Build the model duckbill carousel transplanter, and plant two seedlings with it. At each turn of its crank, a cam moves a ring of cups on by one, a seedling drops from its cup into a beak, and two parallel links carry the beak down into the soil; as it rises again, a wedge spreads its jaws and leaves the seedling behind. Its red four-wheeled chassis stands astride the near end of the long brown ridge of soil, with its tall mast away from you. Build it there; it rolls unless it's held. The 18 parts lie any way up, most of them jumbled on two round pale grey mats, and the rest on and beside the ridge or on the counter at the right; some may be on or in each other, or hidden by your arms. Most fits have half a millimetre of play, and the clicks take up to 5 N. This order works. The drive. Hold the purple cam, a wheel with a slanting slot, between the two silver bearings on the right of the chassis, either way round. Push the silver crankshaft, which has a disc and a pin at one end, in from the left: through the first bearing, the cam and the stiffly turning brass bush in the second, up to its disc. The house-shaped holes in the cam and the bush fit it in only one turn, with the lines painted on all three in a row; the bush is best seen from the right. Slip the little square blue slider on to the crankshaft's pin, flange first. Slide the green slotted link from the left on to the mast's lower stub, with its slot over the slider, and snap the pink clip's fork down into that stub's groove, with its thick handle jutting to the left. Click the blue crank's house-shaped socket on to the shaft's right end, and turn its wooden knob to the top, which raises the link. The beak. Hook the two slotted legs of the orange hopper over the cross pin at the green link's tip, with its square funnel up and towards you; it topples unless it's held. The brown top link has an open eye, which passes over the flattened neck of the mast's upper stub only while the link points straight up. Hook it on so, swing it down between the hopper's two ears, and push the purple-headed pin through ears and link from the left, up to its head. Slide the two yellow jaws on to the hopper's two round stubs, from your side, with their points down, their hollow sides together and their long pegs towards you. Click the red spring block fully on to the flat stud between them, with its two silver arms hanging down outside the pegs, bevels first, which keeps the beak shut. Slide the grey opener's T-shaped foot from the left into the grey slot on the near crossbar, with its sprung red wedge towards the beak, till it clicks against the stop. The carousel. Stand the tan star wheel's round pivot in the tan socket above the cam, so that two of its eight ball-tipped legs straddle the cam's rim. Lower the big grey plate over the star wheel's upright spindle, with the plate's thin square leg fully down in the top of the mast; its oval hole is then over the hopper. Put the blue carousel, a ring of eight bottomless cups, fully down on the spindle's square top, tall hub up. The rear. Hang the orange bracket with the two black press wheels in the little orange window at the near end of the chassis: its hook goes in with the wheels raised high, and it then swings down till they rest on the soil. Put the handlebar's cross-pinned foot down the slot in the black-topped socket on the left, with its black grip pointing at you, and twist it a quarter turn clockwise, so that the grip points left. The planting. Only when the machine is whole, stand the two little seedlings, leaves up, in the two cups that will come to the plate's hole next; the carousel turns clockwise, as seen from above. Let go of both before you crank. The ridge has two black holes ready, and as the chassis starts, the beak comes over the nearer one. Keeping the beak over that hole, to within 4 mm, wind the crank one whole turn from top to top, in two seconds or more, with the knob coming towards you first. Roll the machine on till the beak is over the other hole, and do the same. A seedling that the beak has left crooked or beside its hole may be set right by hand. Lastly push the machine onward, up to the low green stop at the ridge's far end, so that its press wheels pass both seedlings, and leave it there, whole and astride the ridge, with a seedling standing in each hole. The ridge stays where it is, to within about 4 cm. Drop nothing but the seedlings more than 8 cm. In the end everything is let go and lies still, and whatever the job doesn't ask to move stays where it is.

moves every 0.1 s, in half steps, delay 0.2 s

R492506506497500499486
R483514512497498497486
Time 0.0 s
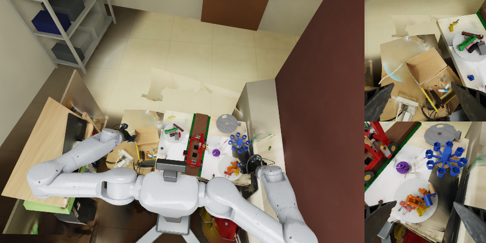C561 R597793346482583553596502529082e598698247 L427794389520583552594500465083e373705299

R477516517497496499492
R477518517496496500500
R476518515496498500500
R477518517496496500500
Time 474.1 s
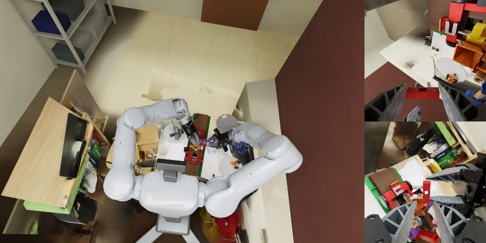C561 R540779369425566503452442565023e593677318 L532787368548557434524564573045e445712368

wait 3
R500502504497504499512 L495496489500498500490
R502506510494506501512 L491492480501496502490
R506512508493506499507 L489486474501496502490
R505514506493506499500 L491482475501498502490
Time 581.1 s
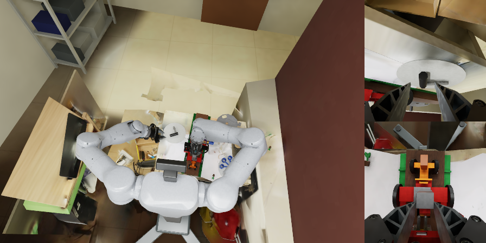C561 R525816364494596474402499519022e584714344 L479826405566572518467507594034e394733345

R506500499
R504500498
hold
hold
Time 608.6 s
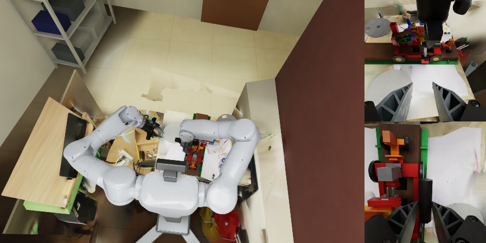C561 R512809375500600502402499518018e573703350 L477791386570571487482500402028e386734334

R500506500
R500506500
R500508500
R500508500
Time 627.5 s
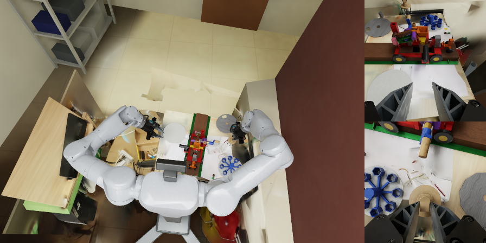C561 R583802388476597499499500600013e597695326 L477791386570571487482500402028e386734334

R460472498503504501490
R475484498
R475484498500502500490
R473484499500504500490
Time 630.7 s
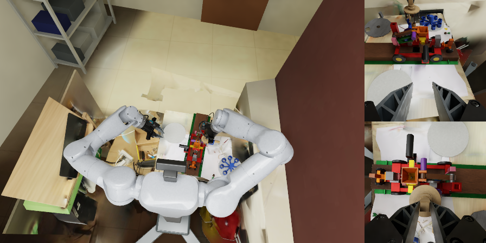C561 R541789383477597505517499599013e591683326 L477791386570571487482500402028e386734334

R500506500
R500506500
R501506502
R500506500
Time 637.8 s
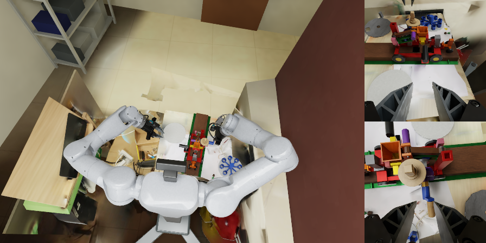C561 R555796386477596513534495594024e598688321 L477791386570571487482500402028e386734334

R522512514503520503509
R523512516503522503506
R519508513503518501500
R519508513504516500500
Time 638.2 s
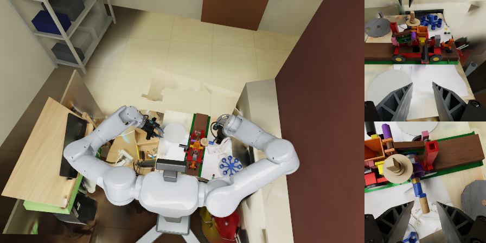C561 R559798389478596519546493589032e600691320 L477791386570571487482500402028e386734334

R523510516504520500500
R523512516503522501500
R516508512503518501500
R518508512503518501500
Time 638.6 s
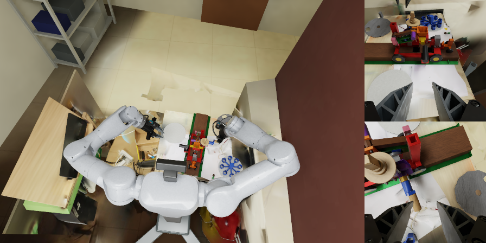C561 R563800392481595525557490582033e601693318 L477791386570571487482500402028e386734334

R522510514503520503500
R524512515504522500500
R518510512503518501500
R516510511503516501500
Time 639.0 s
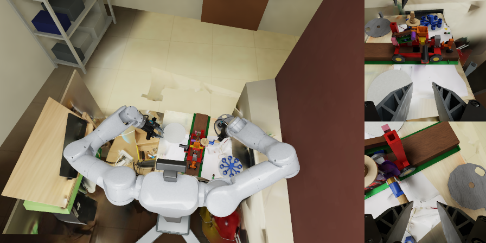C561 R567802395484594530568488573033e603696318 L477791386570571487482500402028e386734334

R523510516504520500500
R524512514503522501500
R520510511503516501500
R520510511503516501500
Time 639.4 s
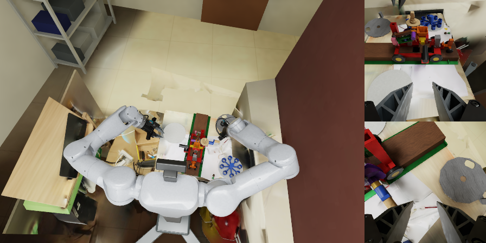C561 R570803398488593535577486563033e603698318 L477791386570571487482500402028e386734334

R522510514505520502500
R523512516505522502500
R518510512503518501500
R516510512503516501500
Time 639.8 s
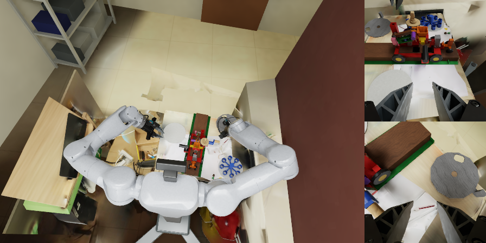C561 R575805401493592539584485552033e604700318 L477791386570571487482500402028e386734334

R520510515504518500500
R523512516504520500500
R516510512503516501500
R516510512503516501500
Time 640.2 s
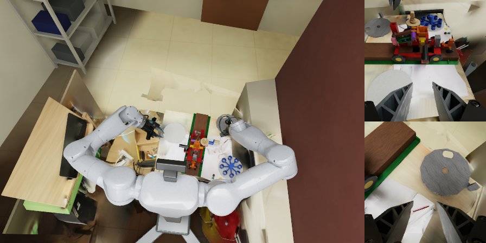C561 R578807404497591542590484541033e604702318 L477791386570571487482500402028e386734334

R520510515505520502500
R521512517505522502500
R516510512503516501500
R516510512502514499500
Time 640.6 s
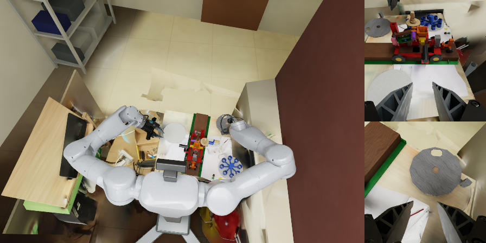C561 R583809407503589545595484526033e604704320 L477791386570571487482500402028e386734334

R521510517504520500500
R521510517504522500500
R516510512503516501500
R515510513503514501500
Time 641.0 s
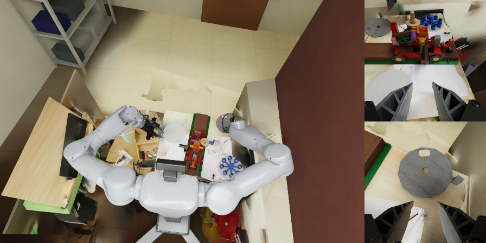C561 R587810410509588547598483513033e603706322 L477791386570571487482500402028e386734334

R520510515504518500500
R521512517504520500500
R516510512503516501500
R517510514503516501500
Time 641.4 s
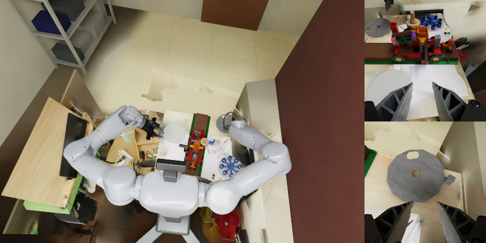C561 R590812413514587548599483502033e602708324 L477791386570571487482500402028e386734334

R520510515505518502500
R518510516504518500500
R516510512503516501500
R513508514503514501500
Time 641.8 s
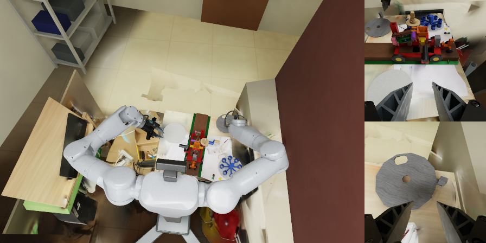C561 R594814416520585548598484486033e600710327 L477791386570571487482500402028e386734334

R516508511503514501500
R513508510504514500500
R513508510502512499500
R508508507500510500500
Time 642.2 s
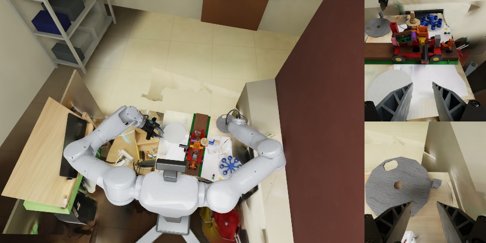C561 R598815419525584548596485476033e599712329 L477791386570571487482500402028e386734334

R509504509503510501500
R507504506503506501500
R507504506502506499500
R507504506503508501500
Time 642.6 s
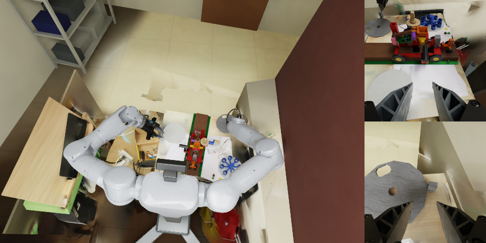C561 R600816420528583547594486469033e598713331 L477791386570571487482500402028e386734334

R505504506501506502500
R506504504500506500500
R506504504500506500500
R504504505
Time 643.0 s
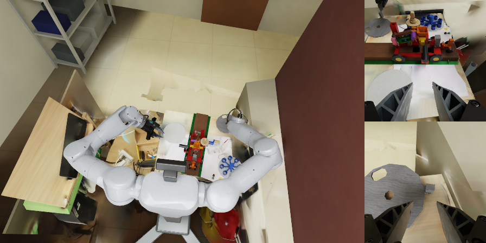C561 R601817421531583547592486464033e597714332 L477791386570571487482500402028e386734334

R504504505503504501500
R503504503503506501500
R503504503
R504502505500504500500
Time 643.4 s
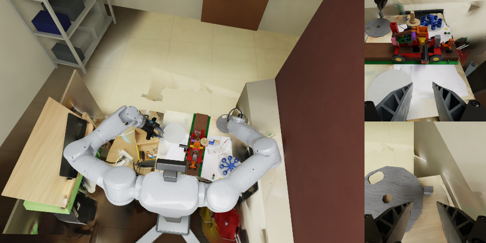C561 R602817422532582547591487461033e596715333 L477791386570571487482500402028e386734334

R503502503
R503502503500504500500
R503502503501506502500
R504502505
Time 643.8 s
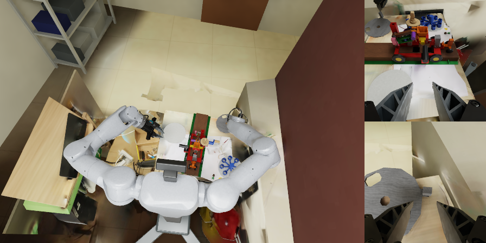C561 R603818423533582546590486459033e596716333 L477791386570571487482500402028e386734334

R506504504502504499500
R503504503502504499500
hold
hold
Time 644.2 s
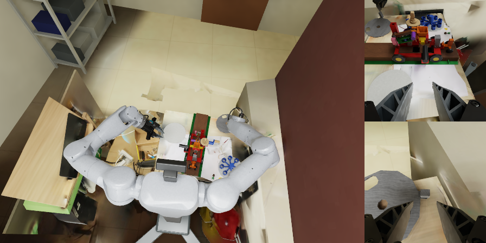C561 R604818424535582546589487456033e595716334 L477791386570571487482500402028e386734334

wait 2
R504508505
R506514508
R504518509
R503516507
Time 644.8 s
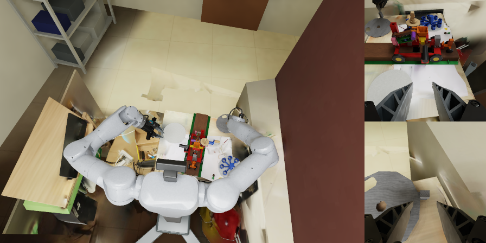C561 R605819424535581546588487455033e595717335 L477791386570571487482500402028e386734334

R502514505
R502510504
R502510504
R502512504
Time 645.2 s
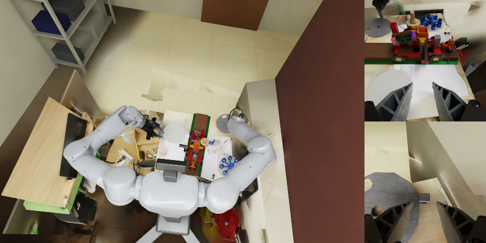C561 R606822426535581546588487455033e593719336 L477791386570571487482500402028e386734334

R502512504
R502510504
R502508504
R500508504
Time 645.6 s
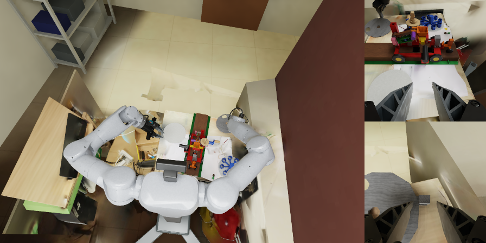C561 R607824427535581546588487455033e592721337 L477791386570571487482500402028e386734334

R499508503
R499508503
R501508502
R501506502
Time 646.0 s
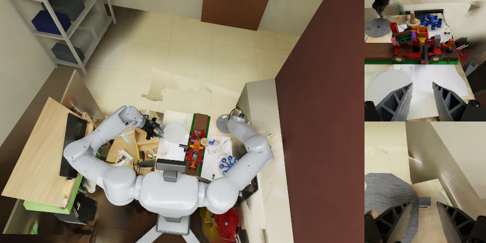C561 R607825428535581546588487455033e591722338 L477791386570571487482500402028e386734334

R498504501
R498504501
R499506503
R501508502
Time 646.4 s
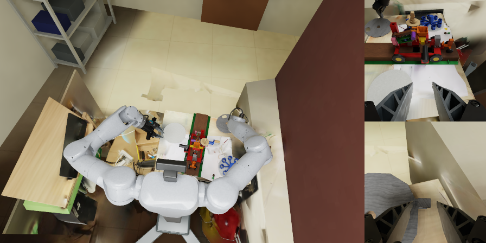C561 R608826428535581546588487455033e591723338 L477791386570571487482500402028e386734334

R499506503
R499506503
R499506503
R500506500
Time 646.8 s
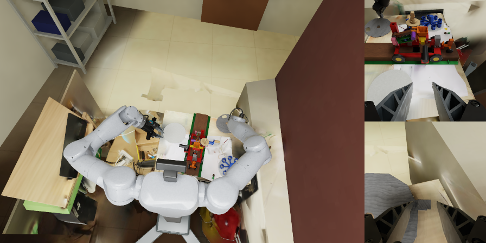C561 R608827429536581546588487455033e590724339 L477791386570571487482500402028e386734334

R500506500
hold
hold
R497500499499500503467
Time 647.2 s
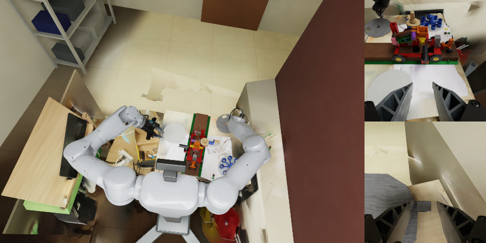C561 R608827429536581546588487455033e589724339 L477791386570571487482500402028e386734334

R497500499499500503467
R501500502500500500481
R501500502500500500484
R500500500500500500484
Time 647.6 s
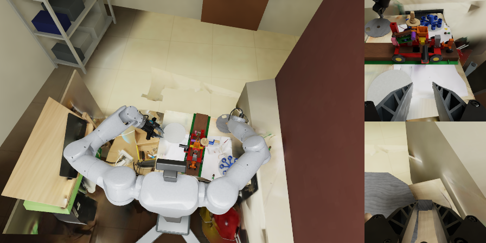C561 R608828429535582546589487455017e589724339 L477791386570571487482500402028e386734334

R497500499500500500484
hold
hold
hold
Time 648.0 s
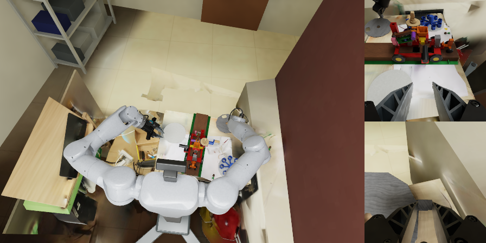C561 R608828429535582546589487455017e590724339 L477791386570571487482500402028e386734334

hold
R500472500
R499444498500498500490
R499420492499482503490
R496414482499468503490
R496416476499464503490
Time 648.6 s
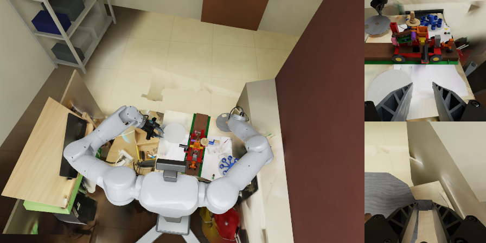C561 R606821428533582546590487459017e592720337 L477791386570571487482500402028e386734334

R491420475499464503490
R486426478499464503490
R483430477499464503490
R479436479497464503490
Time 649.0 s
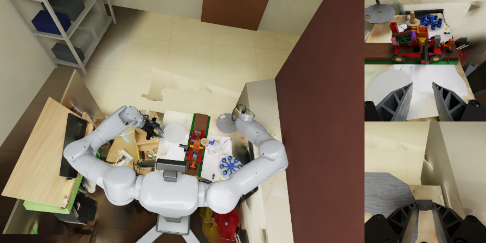C561 R603806424518584552598488485017e601709326 L477791386570571487482500402028e386734334

R476438480497462503490
R472444482498462501490
R469448481498464501490
R463454481499464503490
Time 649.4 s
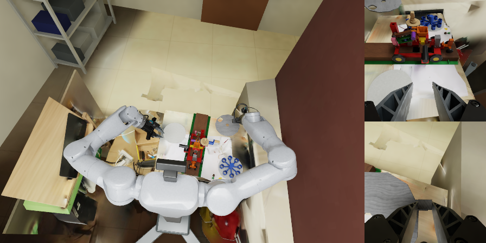C561 R598794419501585552598490514017e605703317 L477791386570571487482500402028e386734334

R460458483499464503490
R467470486498472501490
R476480491498480501490
R476486491498480501490
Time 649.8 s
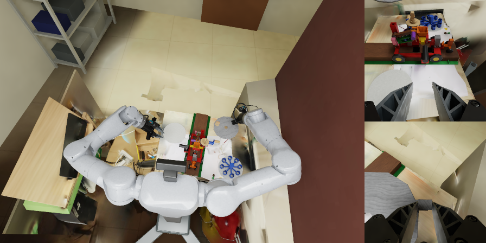C561 R590785416487586550591491540017e606699312 L477791386570571487482500402028e386734334

R475486494498480501490
R485488496500488500490
R486490498500490500490
R477492493498484501490
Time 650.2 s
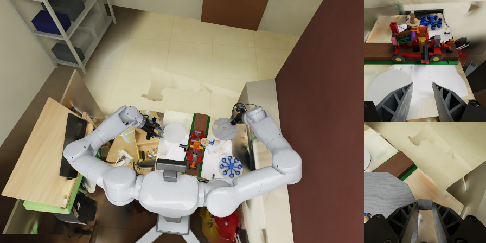C561 R585782414479586546585493552017e606697312 L477791386570571487482500402028e386734334

R474492492498482501490
R475490494498482501490
R483492497499486498490
R484494498499488498490
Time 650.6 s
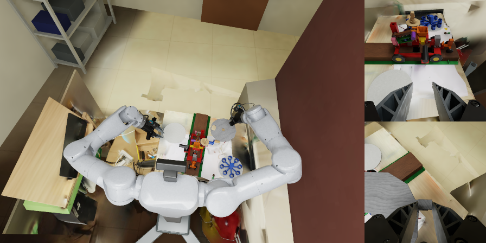C561 R580781412473586543579494561017e605696313 L477791386570571487482500402028e386734334

R476496495498486501490
R473494494498482501490
R473496494500482500490
R478498495499486498490
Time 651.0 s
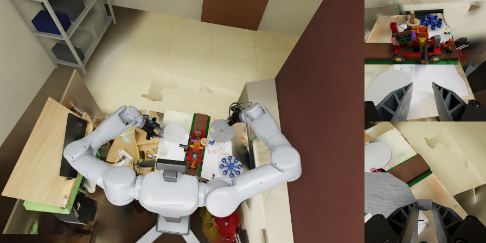C561 R575779412469586539572495569017e604695315 L477791386570571487482500402028e386734334

R477500493497486499490
R471500493498484501490
R472500495498484501490
R472500495497484499490
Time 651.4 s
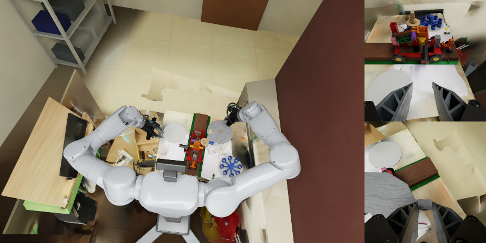C561 R570778411464587535564495577017e602693317 L477791386570571487482500402028e386734334

R473500494497484499490
R472502495498484501490
R472504497500486500490
R472504495497486499490
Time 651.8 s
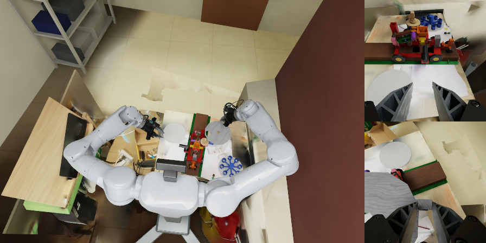C561 R564778410460587530555497584017e600692319 L477791386570571487482500402028e386734334

R469504494498484501490
R470504496500484500490
R479504496497488499490
R479504496497490499490
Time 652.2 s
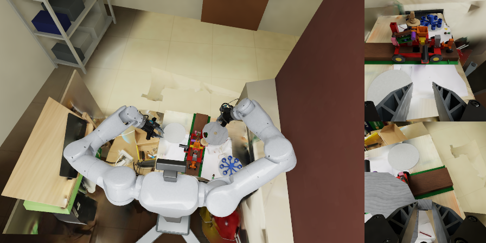C561 R558778409457586525546497589017e598692323 L477791386570571487482500402028e386734334

R475506498500488500490
R471508493498486501490
R472508495497486499490
R472506497497486499490
